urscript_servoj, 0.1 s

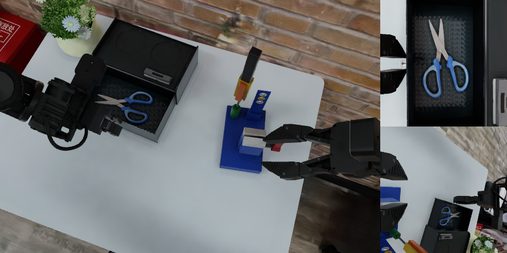R joints -35 -50 30 -120 -19 33 78, 399 -58 196, -10 74 -67, 96 25 13, 39. L joints 70 99 52 -120 133 38 50, 373 310 34, 21 -1 -98, -3 -100 1, 19. Camera 174 15 771, 35 14 -93, 38 -93 0
servoj([-0.6057, -0.8679, 0.5243, -2.0920, -0.3261, 0.5775, 1.3543]) # right
rq_move(162) # right
servoj([1.2182, 1.7242, 0.9122, -2.1013, 2.3146, 0.6683, 0.8661]) # left
rq_move(211) # left

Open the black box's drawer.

servoj([-0.5562, -0.9567, 0.5741, -2.1510, -0.2699, 0.4293, 1.4369]) # right
rq_move(160) # right
servoj([1.2176, 1.7236, 0.9120, -2.1013, 2.3145, 0.6704, 0.8661]) # left
rq_move(255) # left
